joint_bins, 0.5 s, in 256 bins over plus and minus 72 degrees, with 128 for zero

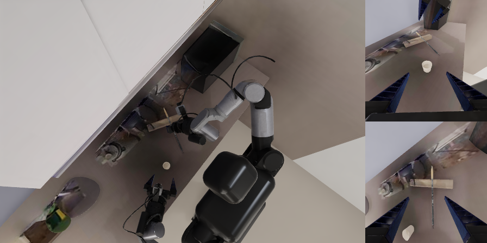R joints 55 -151 -72 -132 -64 59 42, 424 -132 142, 63 2 -78, -38 -86 -33, 94. L joints 15 48 8 -138 90 53 135, 294 121 92, 42 -80 -42, -88 -47 0, 99. Camera 160 129 1451, 17 -22 -96, -78 -63 0

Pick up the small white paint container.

done
